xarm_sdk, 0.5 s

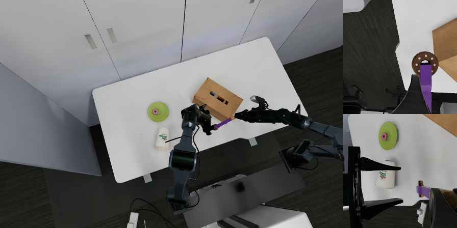R 255 -90 293, 42 58 -70, -18 -70 -69, 16. L 273 35 234, -16 -50 -85, 99 -12 -11, 54. Camera 48 321 1455, 26 -9 -96, -32 -95 0
right.set_servo_cartesian([254.9, -90.0, 292.9, -135.6, -10.9, -24.7])
right.set_gripper_position(133)
left.set_servo_cartesian([273.2, 34.8, 233.8, -172.3, 30.8, 87.0])
left.set_gripper_position(456)

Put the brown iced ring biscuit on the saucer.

right.set_servo_cartesian([254.8, -90.0, 292.8, -135.6, -10.9, -24.7])
right.set_gripper_position(0)
left.set_servo_cartesian([266.1, 35.4, 235.0, -170.6, 30.9, 87.4])
left.set_gripper_position(464)
